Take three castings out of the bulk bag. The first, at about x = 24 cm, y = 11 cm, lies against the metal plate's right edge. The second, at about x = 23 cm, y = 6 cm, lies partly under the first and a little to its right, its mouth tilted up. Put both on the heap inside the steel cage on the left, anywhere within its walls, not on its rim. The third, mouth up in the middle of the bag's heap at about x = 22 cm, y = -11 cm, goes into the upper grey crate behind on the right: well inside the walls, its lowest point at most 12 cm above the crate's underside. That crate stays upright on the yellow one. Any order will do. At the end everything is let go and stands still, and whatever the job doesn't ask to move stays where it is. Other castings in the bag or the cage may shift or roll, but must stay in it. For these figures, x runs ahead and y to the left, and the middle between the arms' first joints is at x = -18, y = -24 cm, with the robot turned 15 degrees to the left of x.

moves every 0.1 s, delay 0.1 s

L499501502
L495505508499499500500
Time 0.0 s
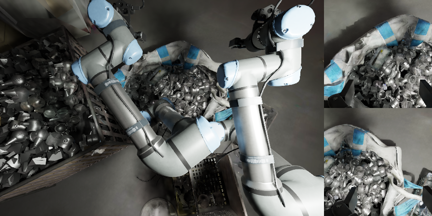C573 R579641360508588547599500483087 L450641381507588548599501484087

L490511516498497499500
L484519526497496499500
L481527534497495499500
L478536542497494499500
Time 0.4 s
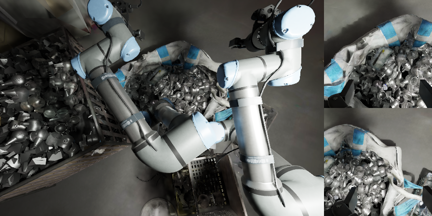C573 R579641360508588547599500483087 L445647389506589545599500488087

L478544548496492499500
L479553553495490499500
L482563556495490499500
L485574557495489499500
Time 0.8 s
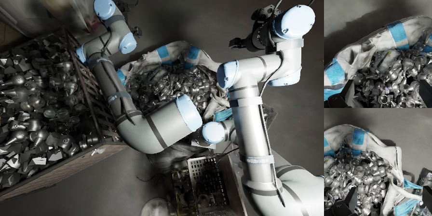C573 R579641360508588547599500483087 L437664407502591541600498499087

L490583557496488499500
L496592555495487500500
L503599549496487500500
L509606543496487501500
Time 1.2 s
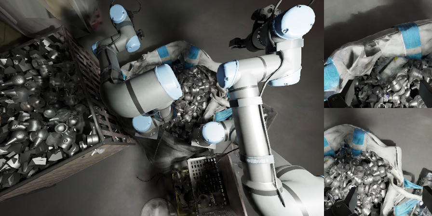C573 R579641360508588547599500483087 L435696427497593536599498514087

L515611534497487501500
L521614525497486501500
L525614514498486501500
L529613504499486502500
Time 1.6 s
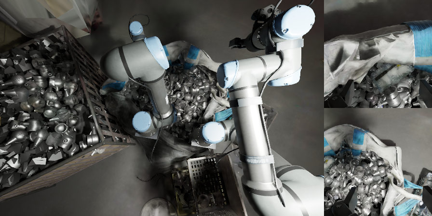C573 R579641360508588547599500483087 L442736437490594532595500531087

L530610493500487502500
L531605483500487503500
L530598475501488502500
L529590469501489503500
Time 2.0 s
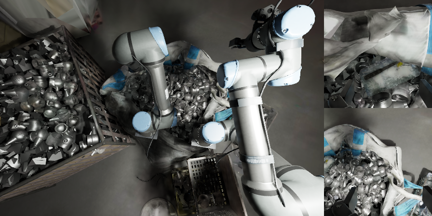C573 R579641360508588547599500483087 L452773433481593530589503546087

L526581464502489502500
L523571461502490502500
L519562460503491502500
L516552461502493502500
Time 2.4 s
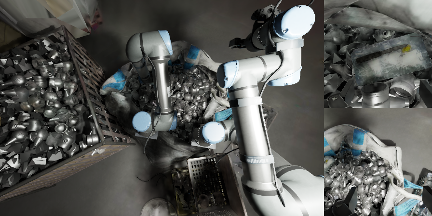C573 R579641360508588547599500483087 L461800420475592530582503557087

L512543464502493502500
L509532470502495501500
L506524477502496501500
L504514486
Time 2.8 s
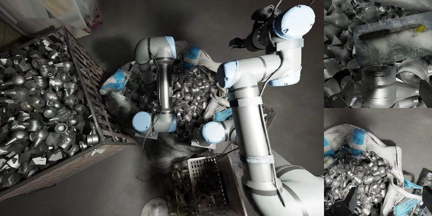C573 R579641360508588547599500483087 L464813409472591531578503563087

L502507493
L501502498
hold
hold
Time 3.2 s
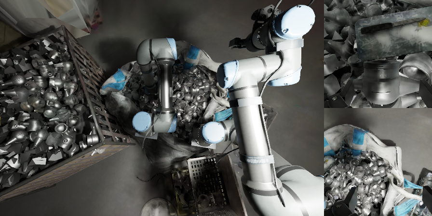C573 R579641360508588547599500483087 L465814407471591531577503563087

hold
L498506500
L495511501
L493515503
L493515503
L494516503
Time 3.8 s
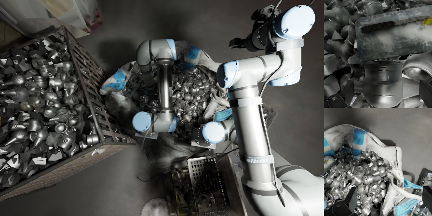C573 R579641360508588547599500483087 L463819408471591531577503563087

L494516503
L495511503
L495511503
L496512504
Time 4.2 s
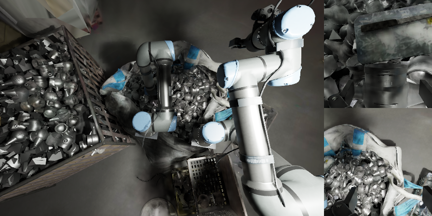C573 R579641360508588547599500483087 L462823409471591531577503563087

L495516506
L495515506
L494515506
L495515505
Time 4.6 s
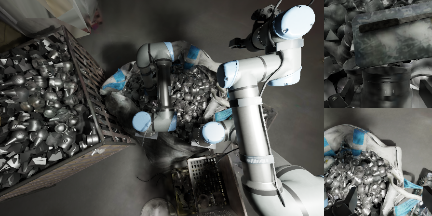C573 R579641360508588547599500483087 L460829410471591531577503563087

L495514506
L496512505
L496510504
L497508503
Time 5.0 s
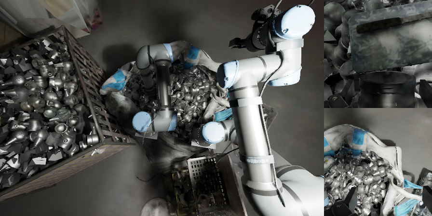C573 R579641360508588547599500483087 L458833412471590531577503563087

L497507502
L499503502
L499502500
L500500501500500500460
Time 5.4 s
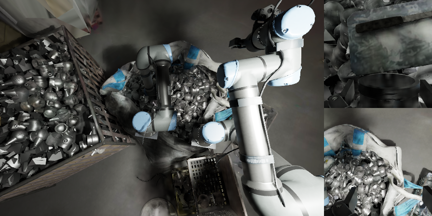C573 R579641360508588547599500483087 L458835412471591531577503563087

L500500501500500500460
L500500501500500500460
L499500500500500500460
L499500500500500500460
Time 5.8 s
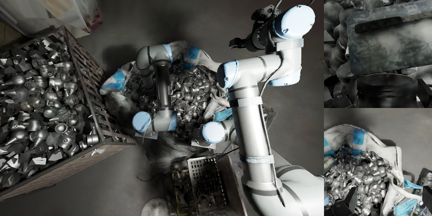C573 R579641360508588547599500483087 L458835413471590531577503563081

L499500500500500500460
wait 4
L499489500
L499478500
L499461500
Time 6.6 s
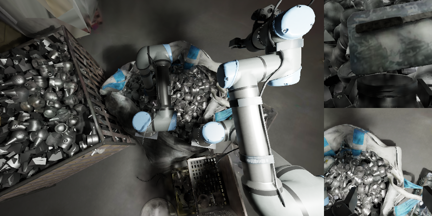C573 R579641360508588547599500483087 L458832412471591531577503563081

L499453502
L497441501
L496436502
L494432501
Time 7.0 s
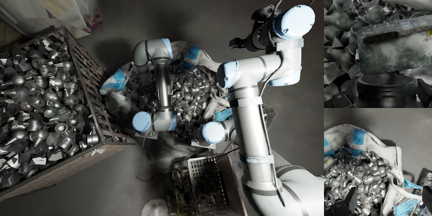C573 R579641360508588547599500483087 L457813412471591531577503563081

L493432501
L490433499
L488433499
L481436496
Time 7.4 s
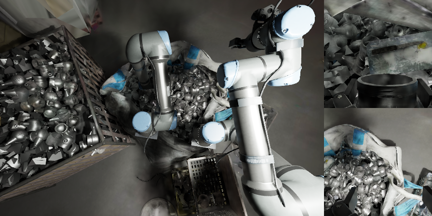C573 R579641360508588547599500483087 L454789412471591531577503563081

L476437493
L466444487500497500490
L461448484500493501490
L454455480500491501490
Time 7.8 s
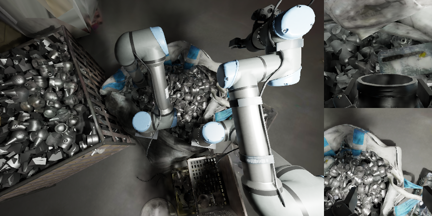C573 R579641360508588547599500483087 L443769408470591530575503566081

L451459479500492502490
L448463477499493501490
L448464477499493501490
L448463477500492501490
